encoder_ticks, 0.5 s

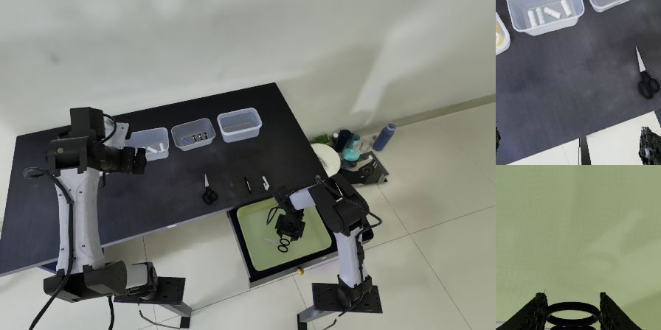R joints 32 123 56 -31 -8 50, 225 -145 -105, -19 4 -98, -32 -95 3, 37. L joints 12 76 100 -83 6 11, 278 352 316, 51 0 -86, -2 -100 -1, 94. Camera -138 17 960, 55 0 -84, 3 -100 2
2411,3451,2685,1697,1956,2613,37,2184,2917,3181,1104,2117,2173,94

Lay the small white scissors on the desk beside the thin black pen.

2414,3429,2689,1680,1964,2614,31,2184,2917,3181,1104,2117,2173,94
